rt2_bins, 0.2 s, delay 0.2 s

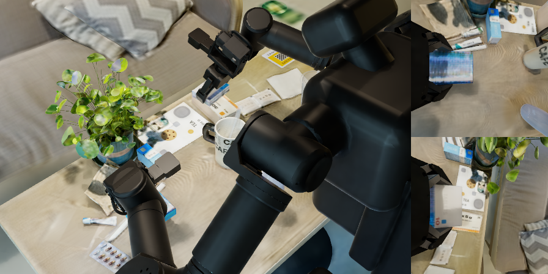R 529 -108 137, 34 5 -94, 13 -99 0, 92. L 355 277 60, 10 -26 -96, -99 4 -11, 79. Camera -334 710 1164, 51 -47 -71, -68 -73 0

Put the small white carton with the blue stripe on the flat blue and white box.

0 118 149 132 129 129 145 49 122 105 124 129 127 114 81
